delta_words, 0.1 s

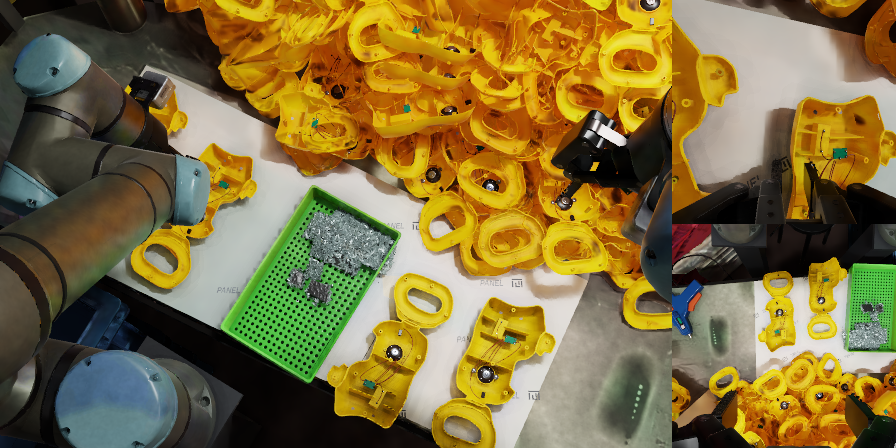R 245 573 201, -1 100 0, -86 0 50, 87. L -219 968 393, 33 94 -5, 85 -32 -42, 20. Camera 998, 0 95 32, 100 0 0

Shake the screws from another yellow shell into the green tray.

R right 0 tipaway 0 open 1 L left 6 up 15 away 1 tipaway 0 close 1
